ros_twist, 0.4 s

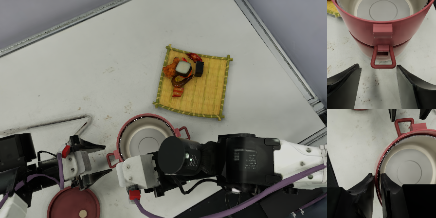R 180 10 180, 22 68 -70, 96 -27 4, 8. L 268 101 131, -15 -92 -36, -99 15 1, 53. Camera 158 2 775, 23 -14 -96, -48 -88 1

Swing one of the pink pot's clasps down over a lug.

right_twist: {linear: {x: -0.002, y: 0.000, z: 0.001}, angular: {x: 0.00, y: 0.00, z: 0.00}}
right_gripper: {position: 0.000}
left_twist: {linear: {x: 0.005, y: 0.015, z: 0.014}, angular: {x: 0.00, y: -0.04, z: 0.02}}
left_gripper: {position: 0.049}
